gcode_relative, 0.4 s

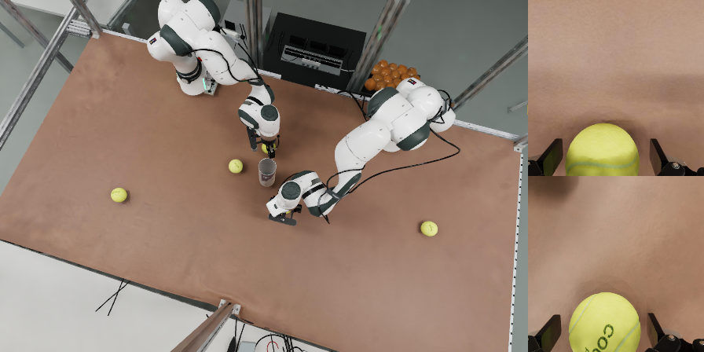R 228 -45 28, 1 0 -100, -86 -52 -1, 88. L 497 116 25, 1 -1 -100, 4 -100 1, 89. Camera 779 107 1433, -28 -9 -96, -30 95 0

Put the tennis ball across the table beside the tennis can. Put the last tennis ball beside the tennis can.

T1 G91 G1 X18.0 Y-23.2 Z45.4 A0.0 B0.0 C0.0 S89.2
T2 G91 G1 X-1.9 Y19.2 Z44.6 A0.0 B0.2 C-0.3 S89.2
